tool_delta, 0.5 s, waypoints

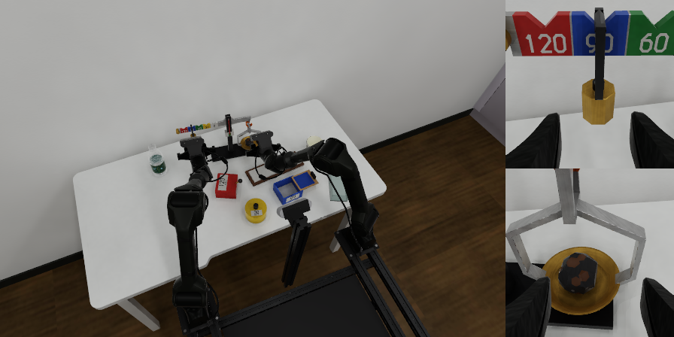R 20 1078 895, -28 47 84, 95 3 30, 50. L -232 1024 857, -25 26 93, 96 0 26, 39. Camera 1181, 0 81 58, 100 0 0

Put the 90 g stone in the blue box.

R481482526493500500500 L500500500500500500501
